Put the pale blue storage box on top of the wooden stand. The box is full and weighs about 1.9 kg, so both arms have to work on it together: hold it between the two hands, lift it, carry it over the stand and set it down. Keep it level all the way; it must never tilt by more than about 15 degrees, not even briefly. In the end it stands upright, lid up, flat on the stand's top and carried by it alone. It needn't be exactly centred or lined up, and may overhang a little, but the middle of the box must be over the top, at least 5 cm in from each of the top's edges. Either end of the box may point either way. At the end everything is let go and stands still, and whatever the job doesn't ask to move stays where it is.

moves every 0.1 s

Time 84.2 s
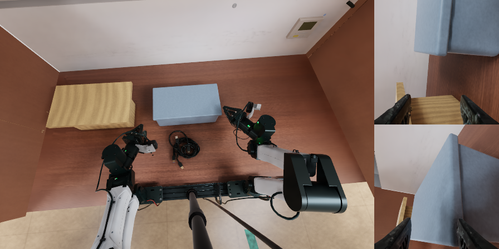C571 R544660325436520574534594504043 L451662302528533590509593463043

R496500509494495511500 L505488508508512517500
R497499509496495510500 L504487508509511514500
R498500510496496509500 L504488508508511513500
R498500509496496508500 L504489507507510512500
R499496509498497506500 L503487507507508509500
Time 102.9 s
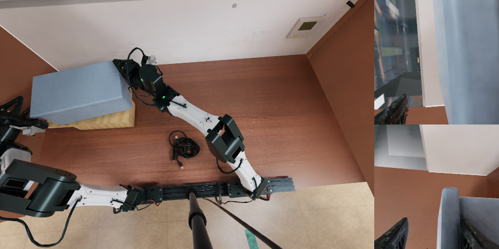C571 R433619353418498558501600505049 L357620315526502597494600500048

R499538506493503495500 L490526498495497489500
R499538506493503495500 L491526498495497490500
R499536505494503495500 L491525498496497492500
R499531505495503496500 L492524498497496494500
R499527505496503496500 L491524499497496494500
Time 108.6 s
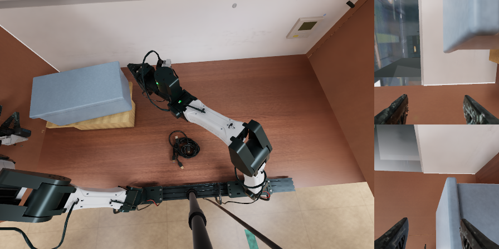C571 R448617346420506560506600498048 L346618305517503599499600497048

R498503500 L499503500
R498503500 L499503501
R498503500 L499503501
R499503500 L499503500
R499503500 L499503500
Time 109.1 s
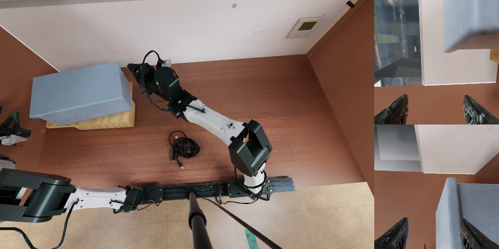C571 R448617346420506560506600498048 L346617305517503599499600497048

R498503500 L499503500
R499503500 L499503500
R499503500 L499503500
R499503500 L500503500
R499503500 L499503500
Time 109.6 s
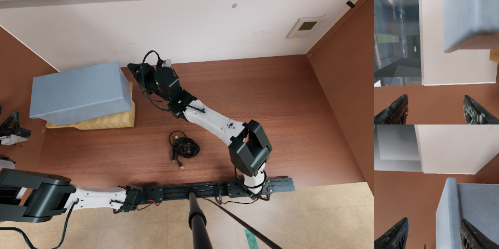C571 R448616346420506560506600498048 L346617305517503599499600497048

R499503500 L500503500
R499503500 L499503500
R499503500 L500503500
R499503500 L500503500
R499503500 L499503500
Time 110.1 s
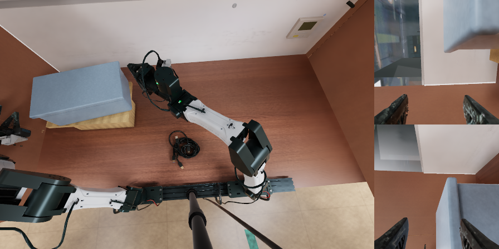C571 R448616346420506560506600499048 L346617305517503599499600497048

R499503500 L500503500
R499503500 L500503500
R499503500 L500503500
done
